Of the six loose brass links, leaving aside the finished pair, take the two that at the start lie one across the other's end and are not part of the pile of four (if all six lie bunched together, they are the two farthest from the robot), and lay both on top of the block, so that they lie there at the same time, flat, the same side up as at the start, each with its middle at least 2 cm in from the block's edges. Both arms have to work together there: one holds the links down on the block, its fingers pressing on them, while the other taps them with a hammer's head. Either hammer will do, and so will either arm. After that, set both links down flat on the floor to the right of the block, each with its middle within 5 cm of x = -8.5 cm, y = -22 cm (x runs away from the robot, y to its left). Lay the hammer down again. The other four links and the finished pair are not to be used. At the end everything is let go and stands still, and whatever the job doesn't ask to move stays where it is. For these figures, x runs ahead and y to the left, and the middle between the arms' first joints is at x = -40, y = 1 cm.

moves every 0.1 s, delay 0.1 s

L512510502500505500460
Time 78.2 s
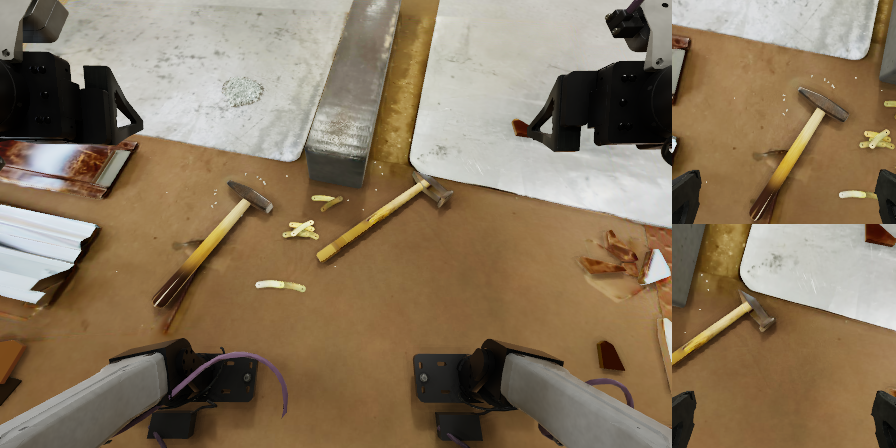C567 R566566306500588548600499502090 L430564307499587550600501500090

L525521504500510500460
L543535508501518500460
L553538511504522500479
L557538515507524500488
L558537519508525500500
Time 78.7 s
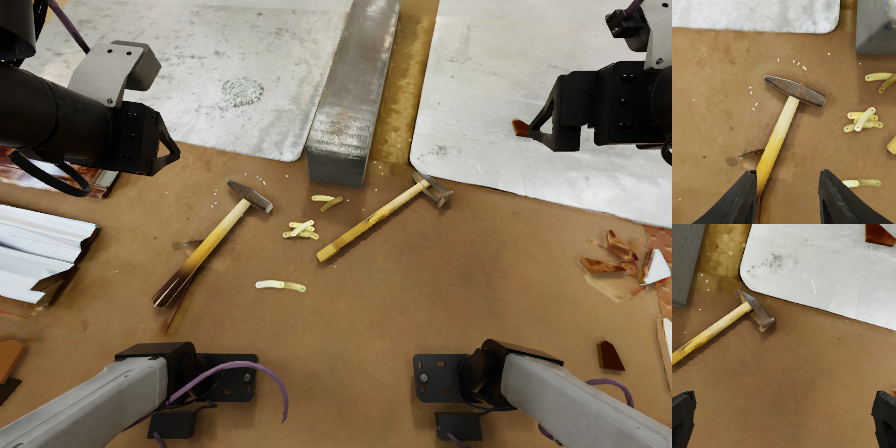C567 R566566306500588548600499502090 L444579306509590543598500480031

L559536522509526499500
L561537523509526498500
L563540524508526497500
L565542523507527497500
L564543523508527497500
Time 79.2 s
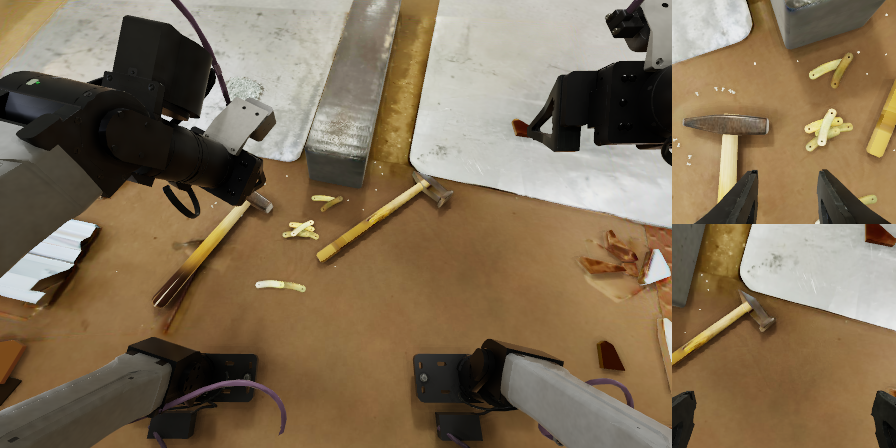C567 R566566306500588548600499502090 L468599310523589539585501447030

L563544522508528496500
L554551519508528495500
L546556517507528495500
L531552514507520495500
L522545512507513495500
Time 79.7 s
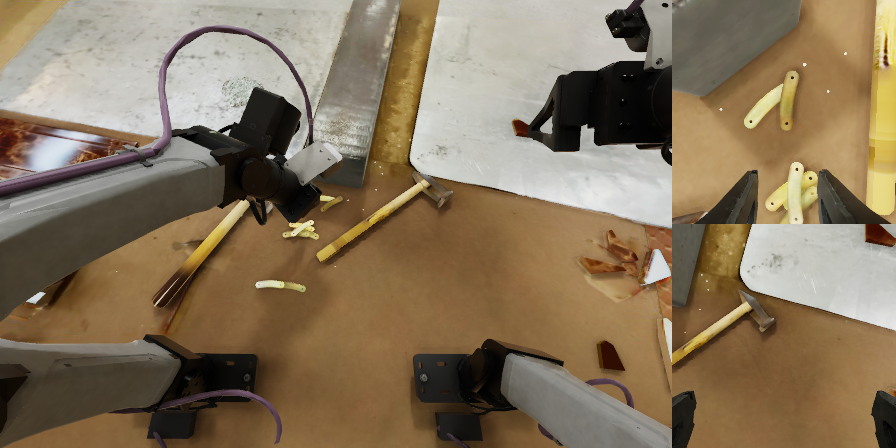C567 R566566306500588548600499502090 L486624314534589529563501422030

L515528511507507495500
L513517510507504495500
L512505509506503495500
L509501505504503496500
L507499503502503497500
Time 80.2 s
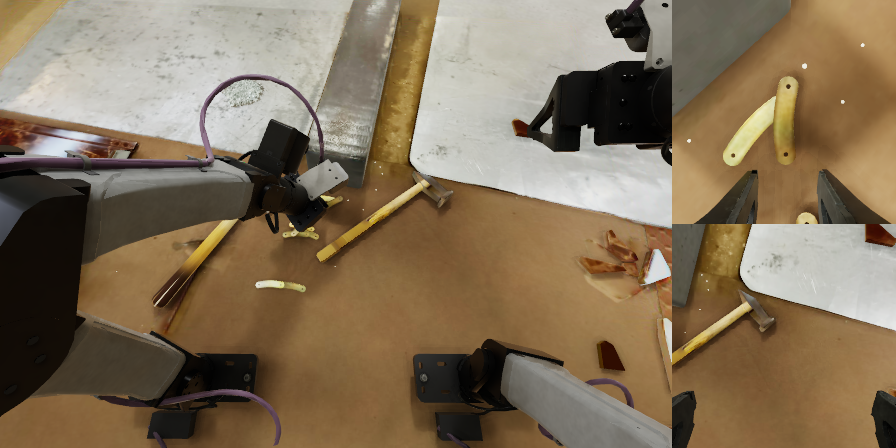C567 R566566306500588548600499502090 L489635317538587531558504418030

L506500500501502497500
L505501499500502498500
L505502498
L504502498
L503502498
